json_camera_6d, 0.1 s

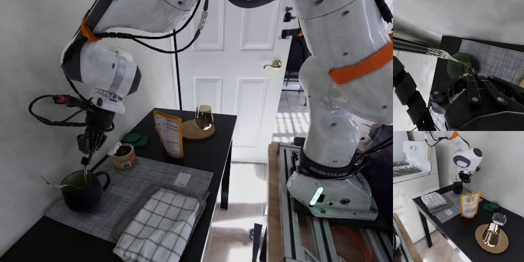R -337 90 621, -32 95 3, 3 -2 100, 3. Camera 534, -4 -84 -54
{"arm": {"position": [-0.337, 0.090, 0.621], "rotation": [-0.948, -0.319, 0.020, 0.028, -0.021, 0.999], "gripper": 0.003}}

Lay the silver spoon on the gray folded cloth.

{"arm": {"position": [-0.336, 0.079, 0.614], "rotation": [-0.948, -0.317, 0.019, 0.027, -0.022, 0.999], "gripper": 0.000}}
